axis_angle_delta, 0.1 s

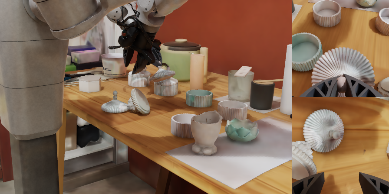R 317 26 143, -2 50 -87, -7 86 50, 39. L 440 50 137, 13 -72 -68, -97 -22 6, 13. Camera -332 -934 377, 57 78 -27, 81 -59 1

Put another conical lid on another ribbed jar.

right position: -2.6 2.5 -2.3; rotation: -0.98 -0.09 0.20 17.8; gripper: 3.9
left position: 4.6 -4.4 -0.7; rotation: 0.96 0.14 0.26 17.1; gripper: 0.0
